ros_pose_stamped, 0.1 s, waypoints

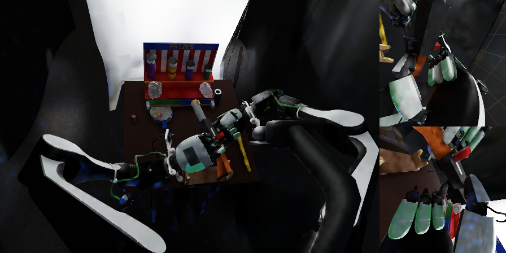R 370 -85 137, 4 86 51, -2 -51 86, 45, tips 45 107 70, 47 38 75, 21 76 6, 35 73 -11, 48 72 -25. L 290 -70 135, -1 -87 -49, 0 -49 87, 20, tips 31 -94 72, 31 -46 74, 20 -73 13, 36 -71 1, 49 -73 -16. Camera -34 159 800, 52 -20 -83, -16 -98 13
right_pose: {position: {x: 0.3696, y: -0.0853, z: 0.1371}, orientation: {x: 0.011, y: 0.495, z: 0.868, w: 0.019}}
right_gripper: {position: 0.0446}
right_thumb: {thumb_x: 0.0447, thumb_y: 0.1067, thumb_z: 0.0700}
right_index: {index_x: 0.0473, index_y: 0.0378, index_z: 0.0748}
right_middle: {middle_x: 0.0215, middle_y: 0.0760, middle_z: 0.0056}
right_ring: {ring_x: 0.0346, ring_y: 0.0735, ring_z: -0.0106}
right_little: {little_x: 0.0480, little_y: 0.0725, little_z: -0.0250}
left_pose: {position: {x: 0.2903, y: -0.0704, z: 0.1350}, orientation: {x: 0.864, y: -0.005, z: -0.005, w: 0.504}}
left_gripper: {position: 0.0205}
left_thumb: {thumb_x: 0.0314, thumb_y: -0.0938, thumb_z: 0.0720}
left_index: {index_x: 0.0314, index_y: -0.0463, index_z: 0.0742}
left_middle: {middle_x: 0.0199, middle_y: -0.0731, middle_z: 0.0133}
left_ring: {ring_x: 0.0357, ring_y: -0.0715, ring_z: 0.0013}
left_little: {little_x: 0.0489, little_y: -0.0728, little_z: -0.0159}

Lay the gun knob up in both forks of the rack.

right_pose: {position: {x: 0.3684, y: -0.0789, z: 0.1354}, orientation: {x: 0.007, y: 0.495, z: 0.869, w: 0.021}}
right_gripper: {position: 0.0511}
right_thumb: {thumb_x: 0.0449, thumb_y: 0.1053, thumb_z: 0.0698}
right_index: {index_x: 0.0473, index_y: 0.0393, index_z: 0.0744}
right_little: {little_x: 0.0481, little_y: 0.0725, little_z: -0.0250}
left_pose: {position: {x: 0.2895, y: -0.0701, z: 0.1356}, orientation: {x: 0.863, y: -0.005, z: -0.005, w: 0.505}}
left_gripper: {position: 0.0000}
